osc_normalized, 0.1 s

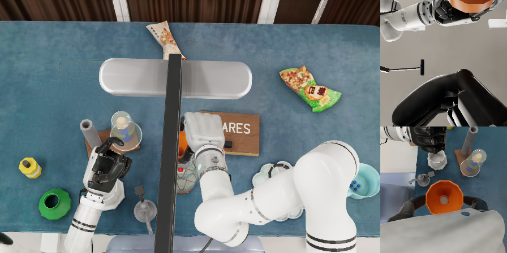R 387 4 270, -1 50 -87, 100 1 0, 65, tips -1 89 131, -12 145 148, -18 70 92, -34 75 80, -51 77 69. L 350 136 306, 1 -50 87, 100 2 0, 38, tips -1 95 122, 17 129 147, 20 69 88, 37 74 78, 53 77 69. Camera 7 -18 1209, 42 0 -91, 0 -100 0

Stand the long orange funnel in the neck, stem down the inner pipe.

[-0.003, 0.003, -0.014, 0.000, 0.000, 0.000, 0.06, 0.000, 0.000, 0.000, 0.000, 0.000, 0.000, 0.000, 0.000, 0.000, 0.000, 0.000, 0.000, 0.000, 0.000, 0.000, 0.000, 0.000, 0.000, 0.000, 0.000, 0.000, 0.13, 0.000, 0.000, 0.000, 0.000, 0.000, 0.000, 0.000, 0.000, 0.000, 0.000, 0.000, 0.000, 0.000, 0.000, 0.000]
